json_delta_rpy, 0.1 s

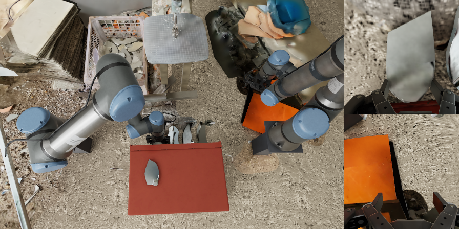R 300 -470 -373, 0 0 -100, 48 88 0, 87. L 9 83 -573, -24 1 -97, -5 -100 0, 72. Camera -257 13 656, 36 -1 -93, 1 -100 1

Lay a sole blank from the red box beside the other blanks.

{"left": {"grip": 0.42}}
